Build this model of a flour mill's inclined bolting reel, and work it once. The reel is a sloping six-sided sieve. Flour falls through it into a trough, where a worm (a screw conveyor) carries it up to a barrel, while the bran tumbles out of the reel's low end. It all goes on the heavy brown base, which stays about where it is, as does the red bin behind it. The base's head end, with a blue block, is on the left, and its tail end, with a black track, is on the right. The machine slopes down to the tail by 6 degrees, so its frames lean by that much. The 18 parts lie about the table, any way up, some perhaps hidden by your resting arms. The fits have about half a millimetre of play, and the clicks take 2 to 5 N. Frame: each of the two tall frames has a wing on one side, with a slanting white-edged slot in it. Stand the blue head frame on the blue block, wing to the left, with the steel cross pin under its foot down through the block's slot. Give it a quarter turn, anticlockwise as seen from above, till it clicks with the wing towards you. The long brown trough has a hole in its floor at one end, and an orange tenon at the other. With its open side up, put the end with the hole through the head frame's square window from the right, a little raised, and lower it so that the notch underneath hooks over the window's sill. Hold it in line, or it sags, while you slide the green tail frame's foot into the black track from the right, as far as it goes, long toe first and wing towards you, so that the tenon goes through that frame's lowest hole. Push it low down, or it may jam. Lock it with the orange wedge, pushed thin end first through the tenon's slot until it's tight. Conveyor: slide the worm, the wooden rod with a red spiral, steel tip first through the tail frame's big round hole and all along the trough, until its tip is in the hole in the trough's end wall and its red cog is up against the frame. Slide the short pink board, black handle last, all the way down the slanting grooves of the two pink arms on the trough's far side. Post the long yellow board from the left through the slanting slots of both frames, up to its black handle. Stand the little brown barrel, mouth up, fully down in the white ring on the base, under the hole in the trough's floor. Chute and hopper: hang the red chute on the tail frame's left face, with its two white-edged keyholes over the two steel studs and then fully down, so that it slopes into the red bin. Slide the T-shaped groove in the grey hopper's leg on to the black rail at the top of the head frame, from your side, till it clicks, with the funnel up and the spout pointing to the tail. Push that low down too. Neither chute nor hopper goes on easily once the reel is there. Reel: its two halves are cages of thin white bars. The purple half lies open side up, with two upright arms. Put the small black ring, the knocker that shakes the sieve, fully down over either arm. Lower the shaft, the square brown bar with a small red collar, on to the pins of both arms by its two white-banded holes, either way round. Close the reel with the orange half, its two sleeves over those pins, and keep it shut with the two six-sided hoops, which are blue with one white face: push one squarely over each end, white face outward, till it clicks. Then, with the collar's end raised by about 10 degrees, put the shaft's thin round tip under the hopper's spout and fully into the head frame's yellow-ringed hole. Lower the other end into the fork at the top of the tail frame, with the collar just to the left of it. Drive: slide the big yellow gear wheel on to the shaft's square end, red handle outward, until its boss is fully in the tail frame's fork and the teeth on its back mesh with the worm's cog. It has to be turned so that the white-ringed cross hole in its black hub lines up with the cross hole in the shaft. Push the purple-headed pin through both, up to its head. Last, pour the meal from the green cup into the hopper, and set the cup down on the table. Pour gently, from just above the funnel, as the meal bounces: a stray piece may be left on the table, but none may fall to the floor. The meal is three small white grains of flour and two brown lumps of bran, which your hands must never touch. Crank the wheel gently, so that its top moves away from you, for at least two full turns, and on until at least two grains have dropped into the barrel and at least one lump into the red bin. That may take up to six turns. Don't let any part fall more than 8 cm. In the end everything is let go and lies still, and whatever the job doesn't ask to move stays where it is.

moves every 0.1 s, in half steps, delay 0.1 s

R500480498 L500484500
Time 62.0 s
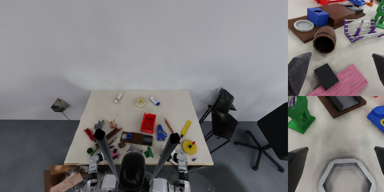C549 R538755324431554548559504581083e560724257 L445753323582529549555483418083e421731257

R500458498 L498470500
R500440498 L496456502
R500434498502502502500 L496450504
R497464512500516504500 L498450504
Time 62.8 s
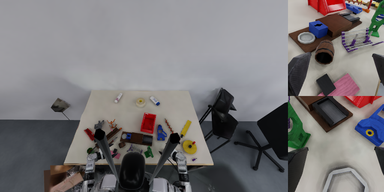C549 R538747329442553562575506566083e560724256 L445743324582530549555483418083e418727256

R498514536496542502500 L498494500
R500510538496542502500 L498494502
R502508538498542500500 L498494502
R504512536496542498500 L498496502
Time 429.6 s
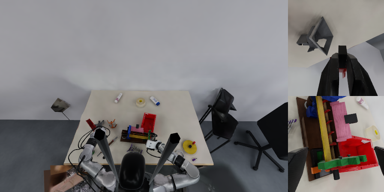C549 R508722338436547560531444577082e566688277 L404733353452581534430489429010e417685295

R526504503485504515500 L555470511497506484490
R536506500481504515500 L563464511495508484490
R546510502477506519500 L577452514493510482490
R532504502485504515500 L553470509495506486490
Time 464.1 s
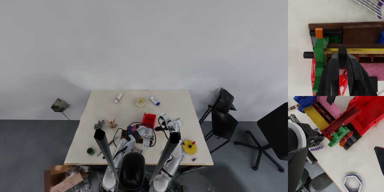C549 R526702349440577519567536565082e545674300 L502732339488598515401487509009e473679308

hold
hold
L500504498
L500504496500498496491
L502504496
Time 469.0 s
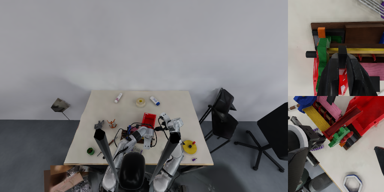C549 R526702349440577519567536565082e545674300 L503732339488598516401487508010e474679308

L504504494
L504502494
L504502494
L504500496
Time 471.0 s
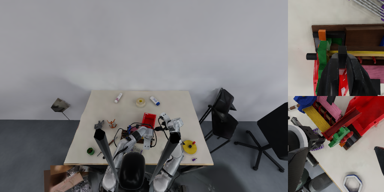C549 R526702349440577519567536565082e545674300 L503733338489598514401488508009e473679308

L488496509
L488496509504498504491
L488496509504498504491
L486498509504498506491
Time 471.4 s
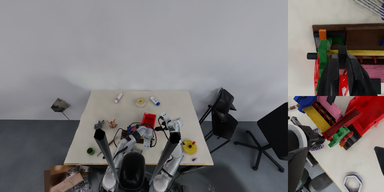C549 R526702349440577519567536565082e545674300 L504733338491599514401490509009e473679308

L485498511504498508491
L486498509504498506491
L490498509
L492498506
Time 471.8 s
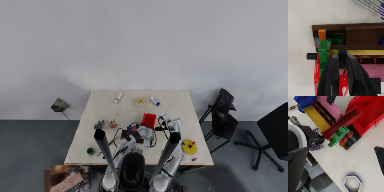C549 R526702349440577519567536565082e545674300 L502732339489598515401487509009e473679308

hold
hold
hold
L500500498500498498491
L500502498
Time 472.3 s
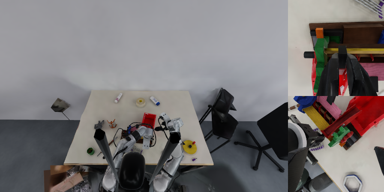C549 R526702349440577519567536565082e545674300 L502732339488598516401487508009e473678308

L504502498
L506502498
L508500500
L508502498
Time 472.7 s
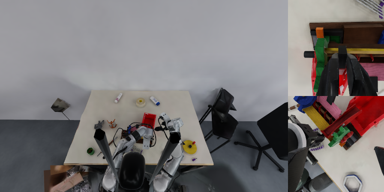C549 R526702349440577519567536565082e545674300 L502732339488598517401487508009e473678308

L508504498498500498491
L508504496
L508504494
L506502494
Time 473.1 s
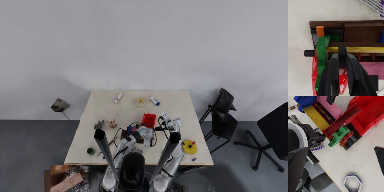C549 R526702349440577519567536565082e545674300 L503732340488598517401487507009e473679308

L506504494
L506504494
L506504494
L504502496
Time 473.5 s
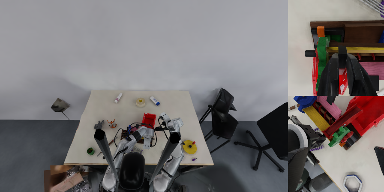C549 R526702349440577519567536565082e545674300 L503732339488598517401487507009e474679308

L502502496
hold
hold
hold
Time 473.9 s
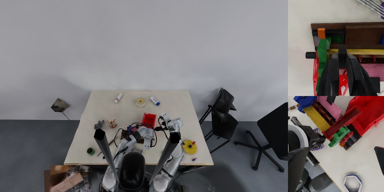C549 R526702349440577519567536565082e545674300 L503733339488598516401487508009e474679308

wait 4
L500498500498500500491
hold
L500498500
L500502496
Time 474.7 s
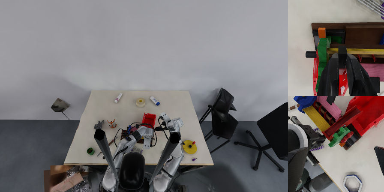C549 R526702349440577519567536565082e545674300 L503732339489598515401488507009e474679308

L500502496
hold
L500498500
hold
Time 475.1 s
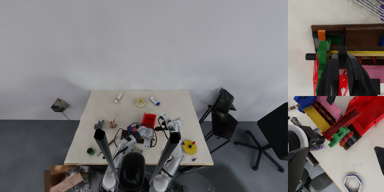C549 R526702349440577519567536565082e545674300 L503733338489598514401487508009e474679308

hold
L502498500
L502500500
L504500500
L506500500
L504500500
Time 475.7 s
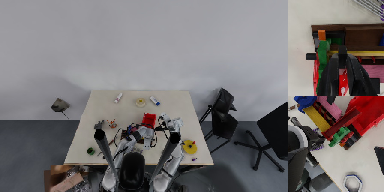C549 R526702349440577519567536565082e545674300 L504733338488598515401487508009e474679308

hold
hold
hold
L504500500
L504500500
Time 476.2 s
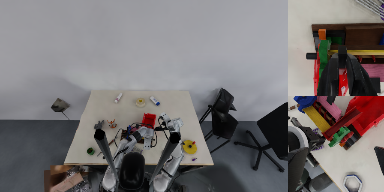C549 R526702349440577519567536565082e545674300 L504733338489598515401487508009e474680308

L504500500
L504502498
L506502498
L506502500
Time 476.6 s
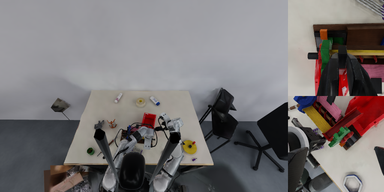C549 R526702349440577519567536565082e545674300 L505733338489598515401488508009e475680308

L504502500
hold
hold
L502502498
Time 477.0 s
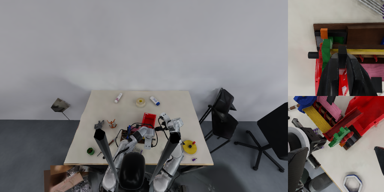C549 R526702349440577519567536565082e545674300 L505733338488598515401487507009e475681308

L502502498
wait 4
L500502498498502498490
L498500498
L496506498496504498490
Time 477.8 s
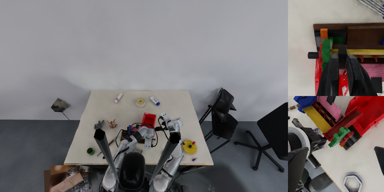C549 R526702349440577519567536565082e545674300 L505733338489598515401488508009e475681308

L496510498
L496510500
L496510502
L496512502
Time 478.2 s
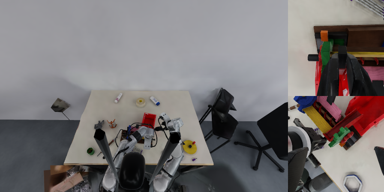C549 R526702349440577519567536565082e545674300 L504734338490599513401489509009e475681308

L496512502
L498506502
L498506500
L498506500
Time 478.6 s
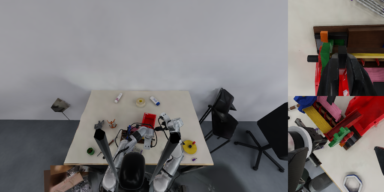C549 R526702349440577519567536565082e545674300 L504735338490599513401489509009e474682308

L498506500
L498506500
L496506500
L498506500
L496506500
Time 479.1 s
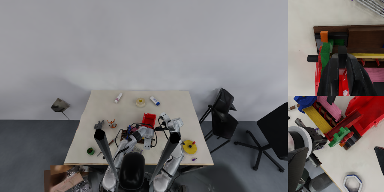C549 R526702349440577519567536565082e545674300 L504735338490599513401489509009e474682308

L498506500
L498506500
L498504500
L500502500500500500491
L500502500500500500514
L500502500500500500510
L498502500500500500507
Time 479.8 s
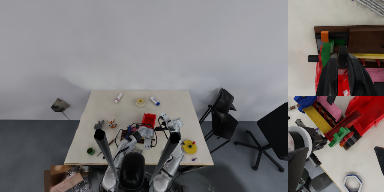C549 R526702349440577519567536565082e545674300 L505735338491599513401490509019e474682308

L494500500
L494500500
L496498504
L496496506
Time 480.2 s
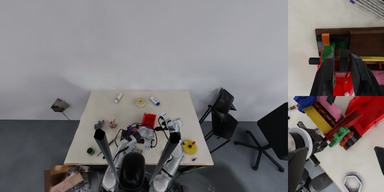C549 R526702349440577519567536565082e545674300 L505735337491599512401490510019e474682308

L498496506
L498498504
hold
hold
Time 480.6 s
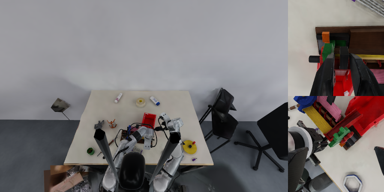C549 R526702349440577519567536565082e545674300 L505735338492599513401491509019e474681308

hold
L500478498500500502500
L502456496500500504500
L507454488496496494500
L513464479489494485500
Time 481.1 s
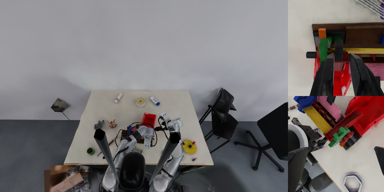C549 R526702349440577519567536565082e545674300 L504730338489598514401488508019e473680308

L509482474481486475507
L514494467474484469507
L516494465474482463500
L522490461474482461500
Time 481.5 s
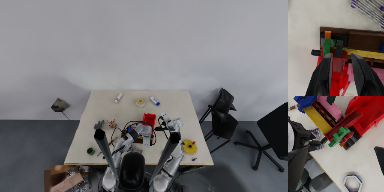C549 R526702349440577519567536565082e545674300 L505727335503600503400503499025e468676309

L524484461476482461500
L528482459476482461500
L528476459478482459500
L528472459478482459500
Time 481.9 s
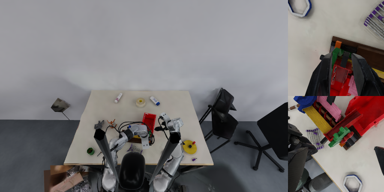C549 R526702349440577519567536565082e545674300 L507725330525597493404524485025e459672308

L528466459480482457500
L528462459482482457500
L526456461484482457500
L526454461484482459500
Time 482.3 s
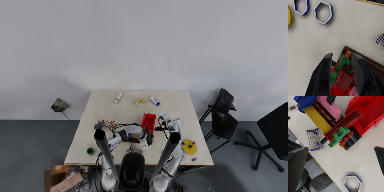C549 R526702349440577519567536565082e545674300 L510719325549587490415544470025e450668306

L524452463486482457500
L522450465486482457500
L518446469488480457500
L517444473488480459500
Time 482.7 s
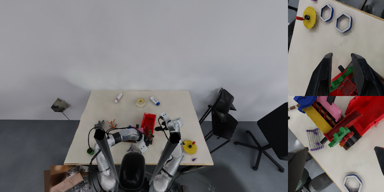C549 R526702349440577519567536565082e545674300 L512711321569572493433561457025e442666303

L513444479488480459500
L513446485488480461500e459512488
L510446493488478461500e461516490
L510446499488478461500
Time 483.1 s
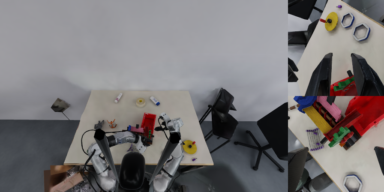C549 R526702349440577519567536565082e545674300 L513702320584554502456571446025e435667300

L507448510486478461500
L505450518484478461500
L503452528480478463500
L502454534478480463500
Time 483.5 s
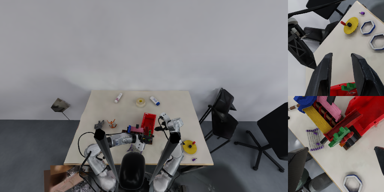C549 R526702349440577519567536565082e545674300 L513694324593535512480574436025e430669299

L498456540476480463500
L494454546476480461500
L490454549476480461500
L487454553476478461500
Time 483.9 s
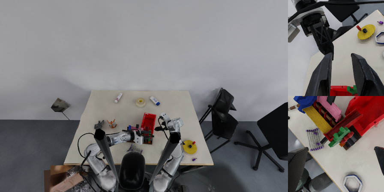C549 R526702349440577519567536565082e545674300 L511689333596520521503566425025e429672300

L479456555478478461500
L475458555478476461500
L469460556478476463500
L465462556478476463500
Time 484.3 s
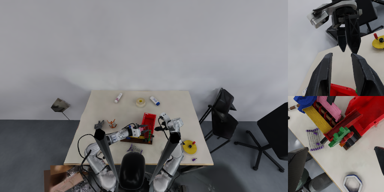C549 R526702349440577519567536565082e545674300 L507684344594505535527552419025e427676301

L459466558480474463500e486528503
L455468556480474463500e486528503
L449468555480472465500
L447468553480472467500
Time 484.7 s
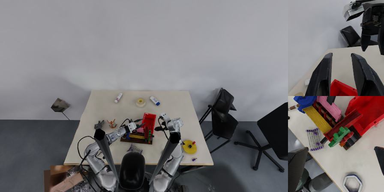C549 R526702349440577519567536565082e545674300 L498681355586494551550535421025e425679301

L441478553480472467500
L439482553480472467500
L458482532489482475500
L457484530489484477500
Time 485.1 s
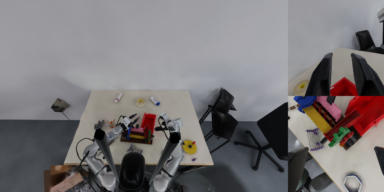C549 R526702349440577519567536565082e545674300 L488680364574488566567518428025e423681300

L448488533485480475500
L457488528487482479500e488522497
L457490524489484479500e488524497
L459488520491484478500
